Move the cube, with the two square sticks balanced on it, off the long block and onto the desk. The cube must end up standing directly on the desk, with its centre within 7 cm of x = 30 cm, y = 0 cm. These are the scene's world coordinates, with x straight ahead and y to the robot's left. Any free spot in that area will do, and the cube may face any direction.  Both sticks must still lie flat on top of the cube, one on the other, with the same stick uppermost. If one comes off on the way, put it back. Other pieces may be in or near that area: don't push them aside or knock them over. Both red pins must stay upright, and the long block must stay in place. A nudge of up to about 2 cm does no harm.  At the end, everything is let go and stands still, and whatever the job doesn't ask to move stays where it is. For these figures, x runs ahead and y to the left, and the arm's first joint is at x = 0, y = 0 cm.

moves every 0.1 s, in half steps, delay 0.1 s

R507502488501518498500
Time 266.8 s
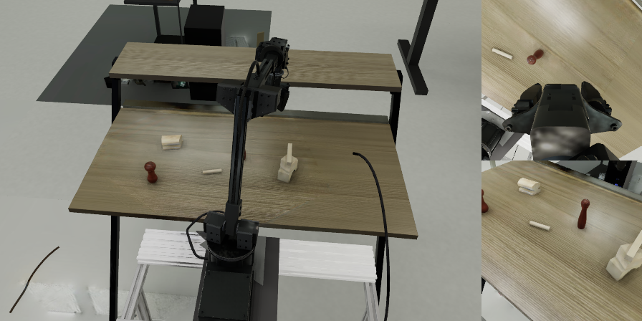C543 R519658467493599490415489448051

R510500476502534497500
R523500458504556493500
R534496443505576491500
R538498436508580491500
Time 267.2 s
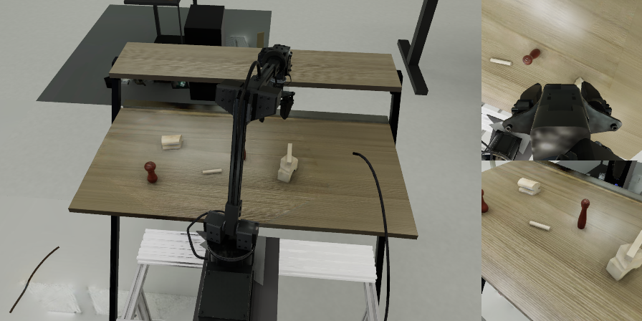C543 R521660461493599491403491476051

R540500438508580491500
R537510443506582490500
R535522446506582490500
R520530467504566493500
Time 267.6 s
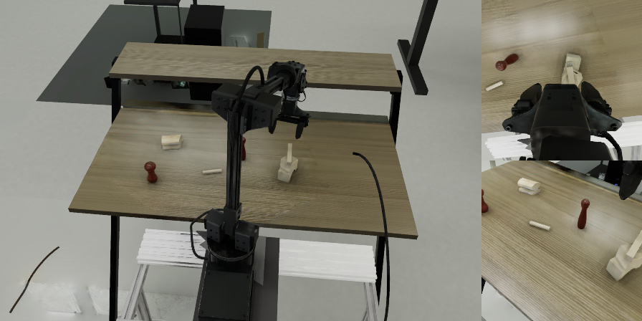C543 R528663449496600497406497535051

R510532487504554493500
R504526498503538495500
R501522498502524497500
R502510501502512497500
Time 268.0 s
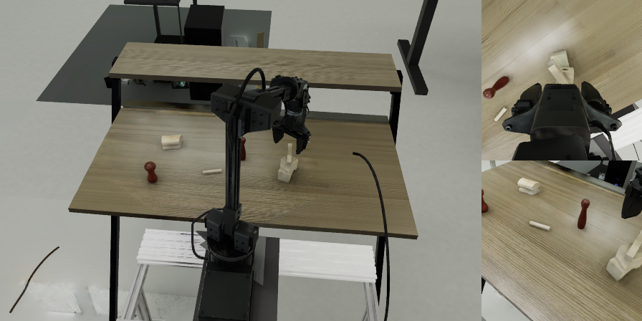C543 R530668447498600501425498566051

hold
hold
hold
R504512498
R506526494500502496500
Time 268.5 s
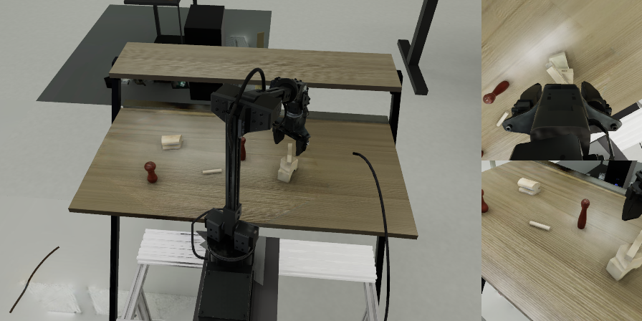C543 R530669447499600502427498569051

R506540494
R506550494
R501536494
R500526496
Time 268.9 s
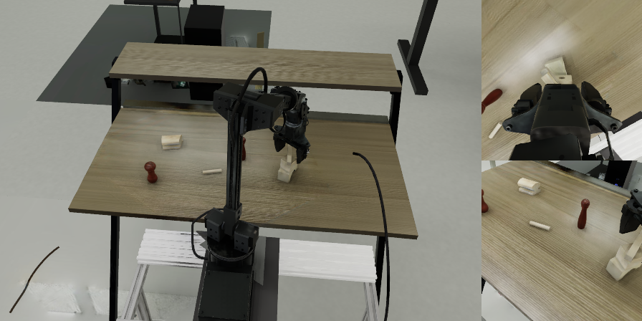C543 R531676446502600503428499569051

R503524499
R501522498498502499495
R499516497497502501495
R501508498499500502469
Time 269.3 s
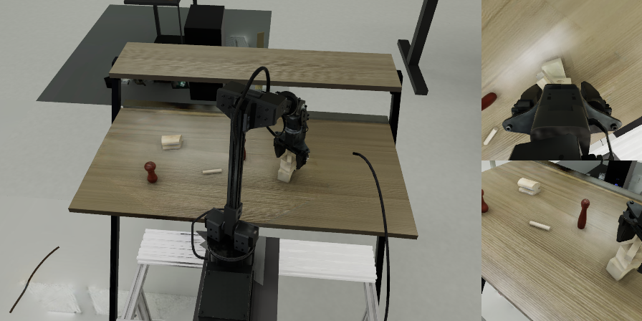C543 R531680446502600503428500570049

R500504500500500500471
R500504500500500500483
R500502500500500500490
R500502500499500502490
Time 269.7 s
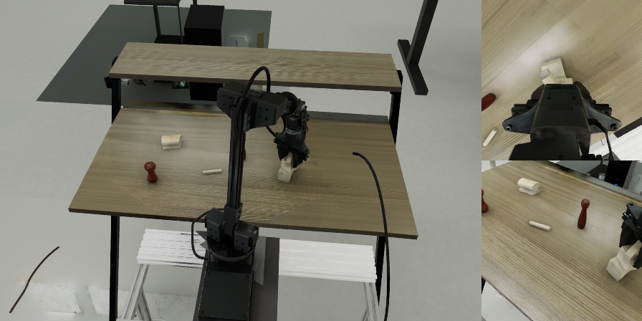C543 R531680446502600503429500570029

R500502500500500500490
R499488502
R501474503
R500464504
R499458502
R501470503
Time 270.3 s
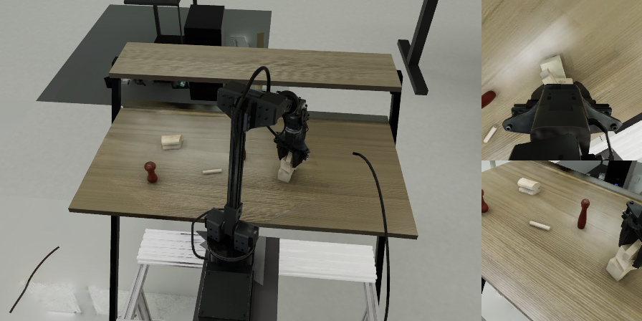C543 R531679445500600500429500570029

R501480503
R499488502
R498488499
R498488499
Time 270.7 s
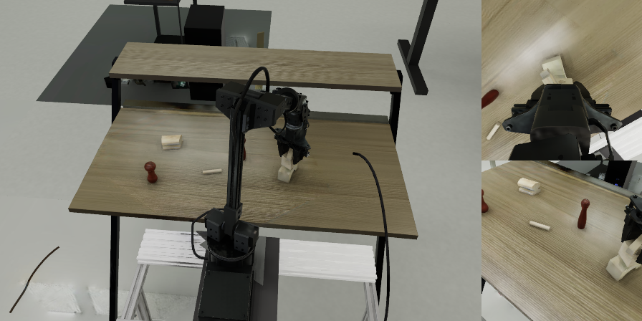C543 R531677446501600500429500570029

R499490502
R499496502
hold
hold
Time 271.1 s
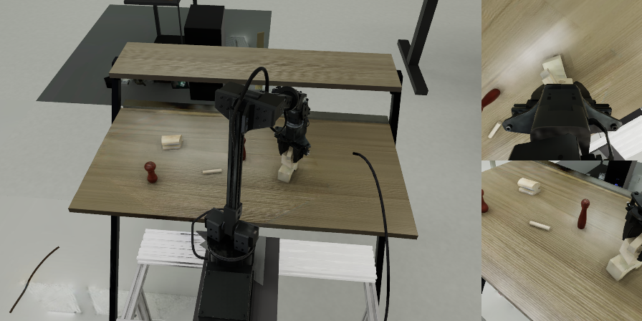C543 R531676446501600501429500570029

hold
R482498499500496500490
R467498497
R445502495499492502490
R426510495497486501490
R439510496499488502490
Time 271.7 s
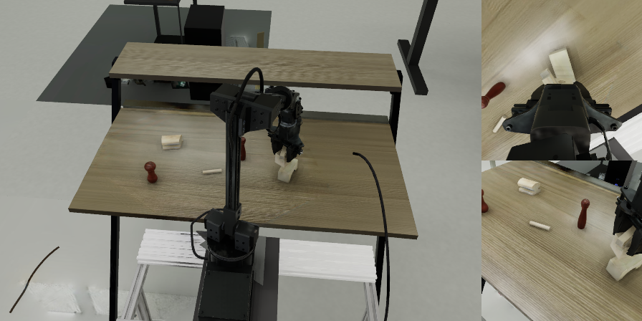C543 R525675445501600501429500570029

R443516498500488500490
R436526499502490501490
R445522498502488501490
R456530499500488500490
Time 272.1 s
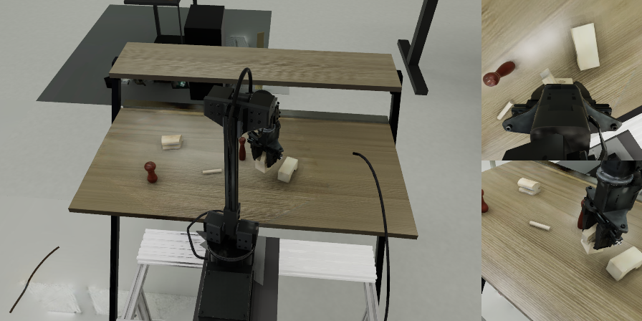C543 R514679444500600499424501565029

R460542501502490501490
R469546498499490502490
R479542497499492502490
R489536498
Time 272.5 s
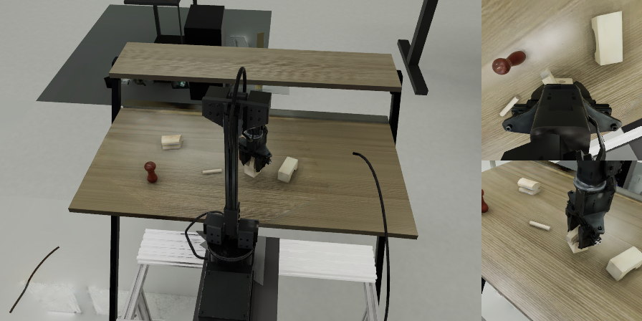C543 R508683444501600502421499561029

R495530497
R495520497497498501523
R495514497497498501523
R494510499499498502516
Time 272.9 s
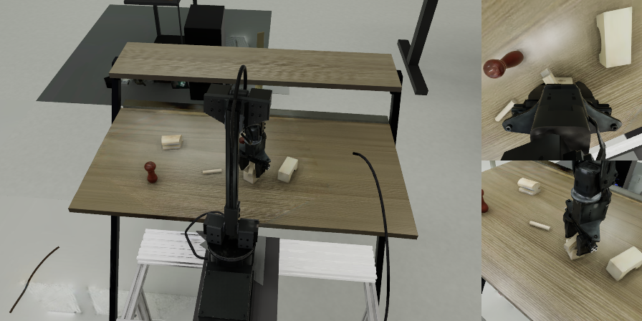C543 R508687444501600502421500561041

R496510500
R497510498
R496510500
R497508498
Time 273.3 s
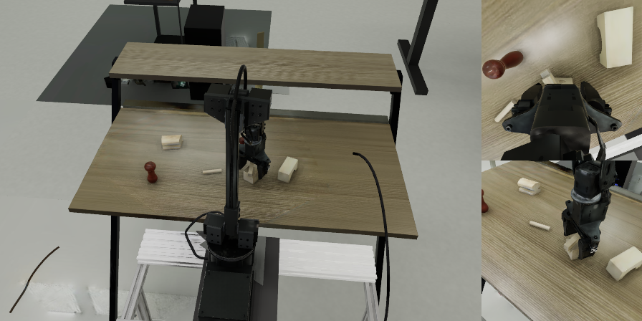C543 R508687444501600501421500561049

R497484498
R497460501
R499428502
R501404505
